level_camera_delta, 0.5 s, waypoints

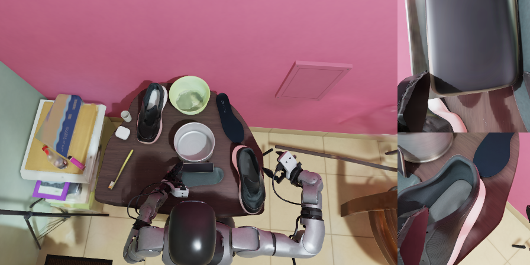R 272 963 219, -58 60 55, 70 1 72, 79. L -78 1088 212, 53 37 76, -9 92 -39, 76. Camera 1140, 0 94 33, 100 0 0

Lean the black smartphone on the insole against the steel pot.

R500500500500500500499 L478496498500500500503
